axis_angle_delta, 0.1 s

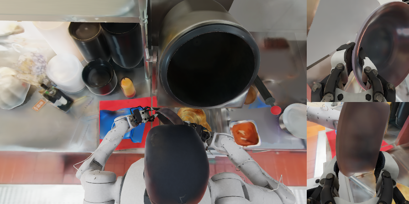R 295 -105 186, 33 94 -8, 94 -33 -1, 69. L 391 18 205, 28 -87 39, -90 -39 -22, 6. Camera 74 49 1256, 33 0 -94, 2 -100 1

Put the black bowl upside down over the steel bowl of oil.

right rotation: -0.78 0.25 0.58 0.1; gripper: 6.2
left position: 0.0 0.0 0.0; rotation: -0.24 -0.64 -0.73 0.7; gripper: 4.5
